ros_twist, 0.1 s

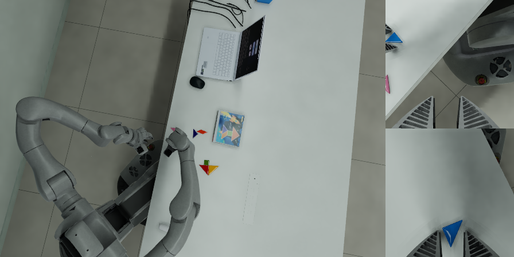R 467 96 17, 0 1 -100, -17 98 1, 28. L 349 219 84, 18 -14 -97, -97 15 -20, 30. Camera 456 -37 1477, 9 10 -99, 76 -65 0

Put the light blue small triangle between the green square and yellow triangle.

right_twist: {linear: {x: -0.001, y: -0.006, z: 0.000}, angular: {x: -0.04, y: 0.04, z: -0.01}}
right_gripper: {position: 0.023}
left_twist: {linear: {x: 0.000, y: 0.000, z: 0.000}, angular: {x: 0.00, y: 0.00, z: 0.00}}
left_gripper: {position: 0.031}
